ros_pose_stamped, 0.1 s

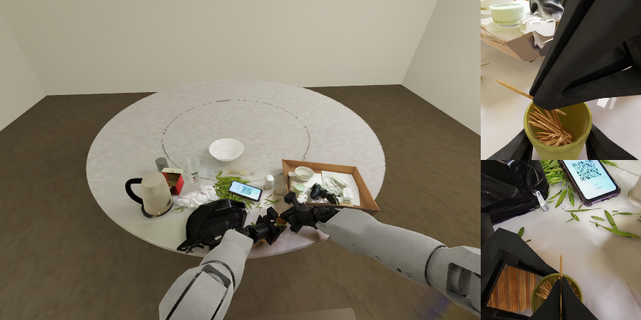R 746 -116 78, 53 58 -61, 74 -67 0, 1. L 738 -110 35, 52 -80 -31, -84 -55 0, 43. Base. Camera 154 60 860, 77 -1 -64, -1 -100 0
right_pose: {position: {x: 0.7460, y: -0.1162, z: 0.0776}, orientation: {x: -0.822, y: -0.362, z: -0.403, w: 0.179}}
right_gripper: {position: 0.0013}
left_pose: {position: {x: 0.7381, y: -0.1097, z: 0.0354}, orientation: {x: 0.711, y: -0.384, z: 0.518, w: 0.279}}
left_gripper: {position: 0.0430}
base: {forward: 0.0000, left: 0.0000, turn_left: 0.000}

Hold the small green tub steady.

right_pose: {position: {x: 0.7444, y: -0.1160, z: 0.0758}, orientation: {x: -0.821, y: -0.362, z: -0.402, w: 0.179}}
right_gripper: {position: 0.0000}
left_pose: {position: {x: 0.7380, y: -0.1096, z: 0.0354}, orientation: {x: 0.712, y: -0.384, z: 0.517, w: 0.279}}
left_gripper: {position: 0.0403}
